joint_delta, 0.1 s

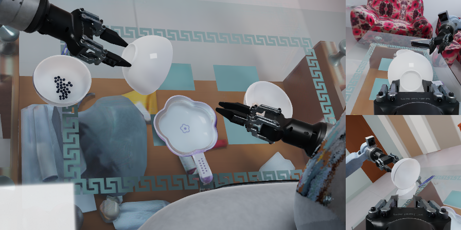R joints -89 50 42 112 51 -28 -50, 361 -153 183, 47 85 -22, 68 -51 -53, 32. L joints 21 -51 7 -82 -27 22 77, 467 30 196, -10 -89 -44, -99 3 16, 48. Camera -1 193 878, 42 -30 -85, -13 -95 27

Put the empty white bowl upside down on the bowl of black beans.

R451455513573526453614501 L418529586498523502506455
